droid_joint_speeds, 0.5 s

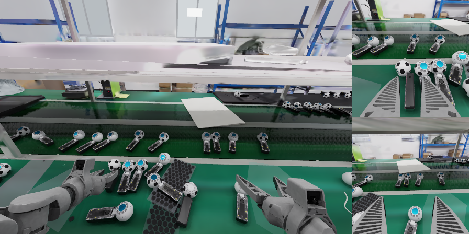R joints -143 5 8 -165 5 -24 6, 212 -260 206, 93 -1 -38, -2 -100 -2, 119. L joints 114 34 -22 -142 -52 44 18, 312 324 94, 81 -4 -59, -4 -100 1, 55. Base. Camera -118 23 632, 87 1 -49, 2 -100 2

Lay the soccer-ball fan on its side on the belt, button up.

[0.00, 0.00, 0.00, 0.00, 0.00, 0.00, 0.00, 0.01, -0.22, 0.04, 0.25, 0.28, 0.12, -0.10, -0.01, 0.60, 0.000, 0.000, 0.000]
